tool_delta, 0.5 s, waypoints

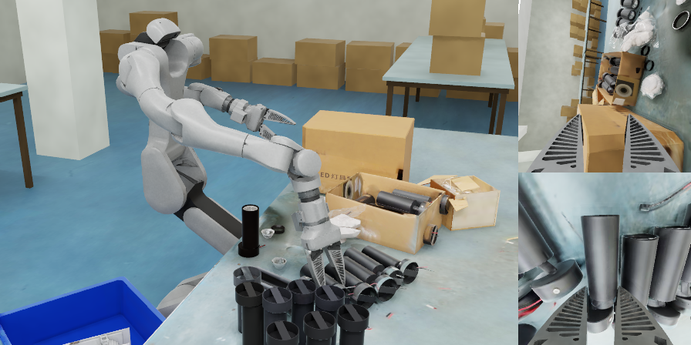R 191 806 1345, 25 95 -20, 87 -13 48, 48. L 104 597 2053, 85 31 -44, -33 94 3, 76. Camera 850, 0 34 94, 100 0 0

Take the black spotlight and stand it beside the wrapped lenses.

R505515414495516513488 L592473520490548463501
